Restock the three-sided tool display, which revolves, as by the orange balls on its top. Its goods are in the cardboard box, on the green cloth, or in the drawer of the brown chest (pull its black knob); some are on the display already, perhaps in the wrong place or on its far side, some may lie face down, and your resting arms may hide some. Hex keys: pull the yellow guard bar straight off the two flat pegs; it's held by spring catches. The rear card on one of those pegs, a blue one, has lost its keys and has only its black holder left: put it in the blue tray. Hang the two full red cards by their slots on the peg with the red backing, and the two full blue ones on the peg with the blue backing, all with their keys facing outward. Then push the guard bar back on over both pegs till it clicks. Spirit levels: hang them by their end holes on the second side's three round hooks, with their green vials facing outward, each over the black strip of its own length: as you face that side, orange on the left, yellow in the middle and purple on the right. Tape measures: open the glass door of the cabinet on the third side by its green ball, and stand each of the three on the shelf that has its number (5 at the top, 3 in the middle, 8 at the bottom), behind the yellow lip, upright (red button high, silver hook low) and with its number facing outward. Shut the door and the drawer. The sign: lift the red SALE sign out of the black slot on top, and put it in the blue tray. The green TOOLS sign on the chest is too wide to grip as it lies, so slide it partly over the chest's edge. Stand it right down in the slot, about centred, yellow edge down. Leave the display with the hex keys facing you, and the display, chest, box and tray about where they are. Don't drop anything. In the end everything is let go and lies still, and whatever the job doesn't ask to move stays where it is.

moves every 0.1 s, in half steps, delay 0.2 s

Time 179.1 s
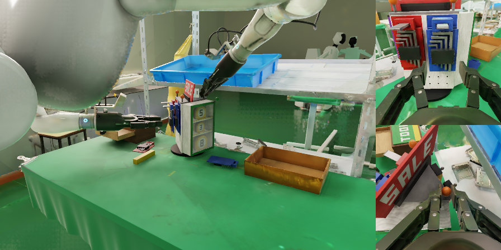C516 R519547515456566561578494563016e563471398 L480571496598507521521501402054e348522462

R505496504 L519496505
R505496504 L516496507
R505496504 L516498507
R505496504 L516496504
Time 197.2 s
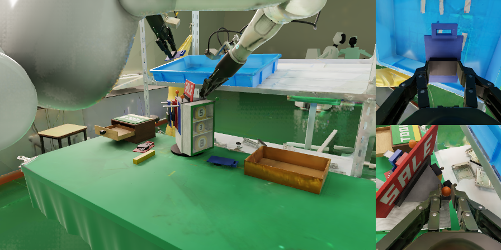C516 R519547515456566561578494563016e563471398 L487512586535582546463557427045e413441506

R505496504 L507534512504500507490
R505496504 L502540515505498504490
R505496504 L503546510503498505490
R505496504 L502526508
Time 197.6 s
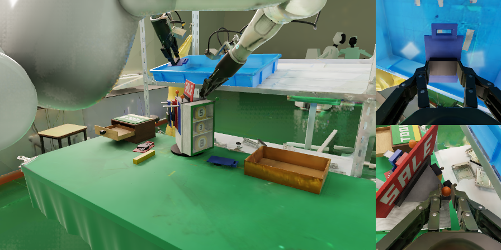C516 R519547515456566561578494563016e563471398 L489520590529582550461558429045e421445506

R505496504 L500520504
R505496504 L501522502
R505496504 L497524502
R505496504 L498516504
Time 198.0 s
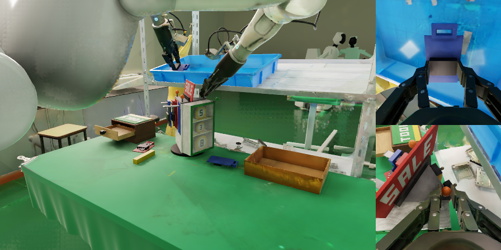C516 R519547515456566561578494563016e563471398 L490526590528582550460558429045e421448507

R505496504 L499514503
R505496504 L499514503
R505496504 L498514504
R505496504 L498514504
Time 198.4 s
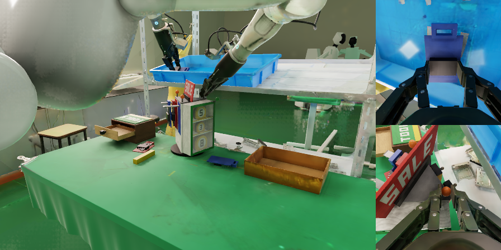C516 R519547515456566561578494563016e563471398 L490529590528582550460558429045e420450508

R505496504 L499508503
R505496504
R505496504
R505496504
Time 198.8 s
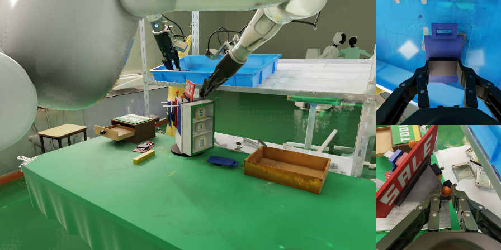C516 R519547515456566561578494563016e563471398 L490531591528582550460558429045e419451509

R505496504
R505496504
R505496504
R505496504
R505496504 L500500500501500502514
R505496504 L500500500500500500514
R505496504 L499500498500500500511
R505496504
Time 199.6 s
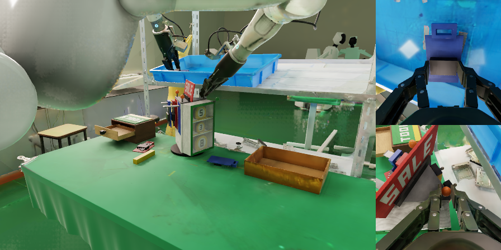C516 R519547515456566561578494563016e563471398 L489531591528581551460558429056e419451509

R505496504
R505496504
R505496504
R505496504 L495484491
R505496504 L491468484
R505496504 L488448479
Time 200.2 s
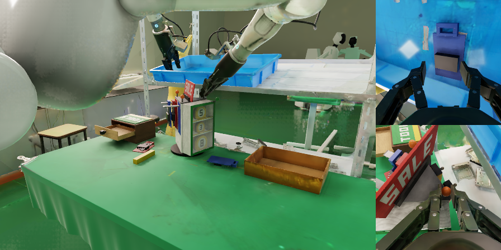C516 R519547515456566561578494563016e563471398 L489530590527582551460558429058e418449508

R505496504 L487436473
R505496504 L491416477
R505496504 L492406482
R505496504 L500442488
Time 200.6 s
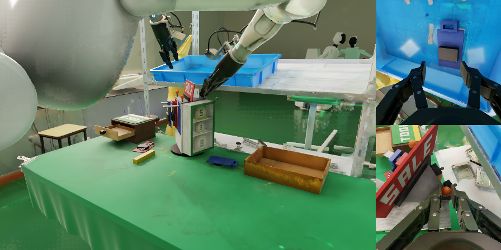C516 R519547515456566561578494563016e563471398 L487519586527581551459558429058e416444507

R505496504 L505484493
R505496504 L500504496
R505496504 L501504497
R505496504 L501504497
